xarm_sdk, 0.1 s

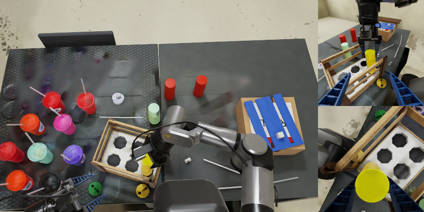R 296 70 177, -25 35 -90, 89 45 -8, 55. L 183 249 317, 50 -80 -34, -85 -53 0, 75. Camera 67 30 1308, 38 -1 -92, -3 -100 -1
right.set_servo_cartesian([296.5, 70.4, 176.7, -175.2, -25.2, 115.0])
right.set_gripper_position(464)
left.set_servo_cartesian([183.5, 248.9, 317.4, 179.4, -70.1, -57.3])
left.set_gripper_position(630)

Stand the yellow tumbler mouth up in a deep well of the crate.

right.set_servo_cartesian([297.2, 65.9, 172.9, -175.3, -25.8, 114.6])
right.set_gripper_position(124)
left.set_servo_cartesian([183.5, 248.9, 317.4, 179.5, -70.1, -57.3])
left.set_gripper_position(639)
